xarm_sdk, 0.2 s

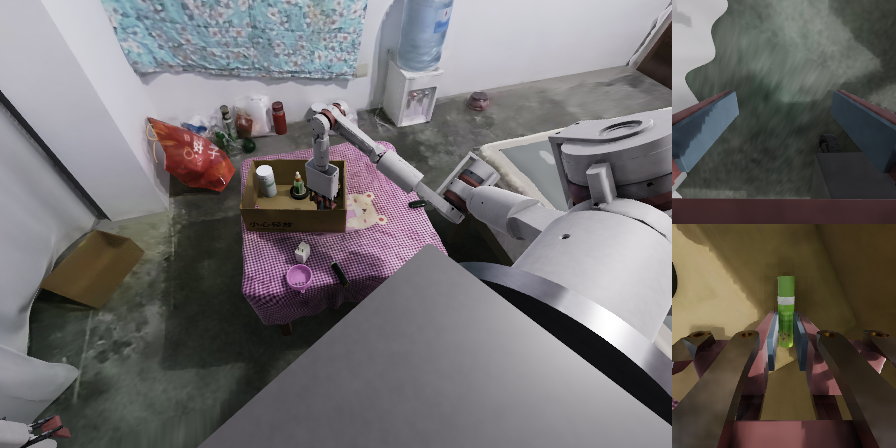R 590 -434 29, 0 0 -100, -97 -25 0, 14. L 536 386 -43, 2 -2 -100, -1 -100 2, 78. Base. Head -42 51. Camera 99 -38 781, 45 -41 -79, -67 -74 0
right.set_servo_cartesian([589.6, -433.6, 28.8, -179.8, 0.0, -75.7])
right.set_gripper_position(147)
left.set_servo_cartesian([535.6, 386.0, -42.5, 178.9, -1.1, -0.5])
left.set_gripper_position(849)
base.move(0.0, 0.0, 0.0)
head.move(-41.9, 51.2)

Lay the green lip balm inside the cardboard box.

right.set_servo_cartesian([589.1, -434.5, 22.1, -179.4, 0.0, -75.7])
right.set_gripper_position(0)
left.set_servo_cartesian([535.9, 386.1, -42.3, 178.9, -1.1, -0.4])
head.move(-41.8, 51.1)
